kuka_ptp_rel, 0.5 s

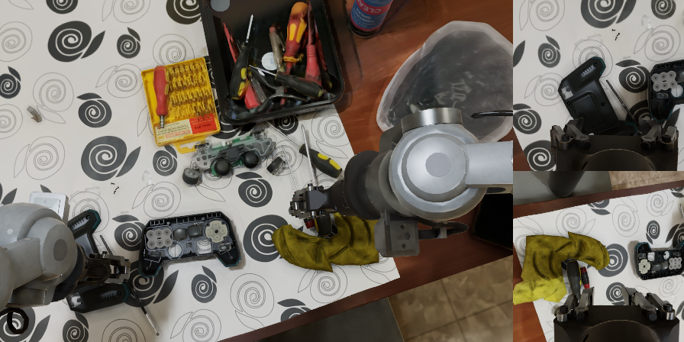R joints 29 28 -85 128 -20 5 -52, 325 -95 107, 12 32 -94, 20 92 34, 42. L joints -57 -62 133 -111 -142 24 -20, 347 223 49, 0 0 -100, -36 -93 0, 83. Camera 231 11 999, 19 -6 -98, -33 -95 0

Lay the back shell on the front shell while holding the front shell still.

R: GRIP(42.9)
L: PTP_REL {A1 -0.06, A2 3.09, A3 0.65, A4 0.40, A5 -11.05, A6 -4.16, A7 -4.36}
L: GRIP(83.3)
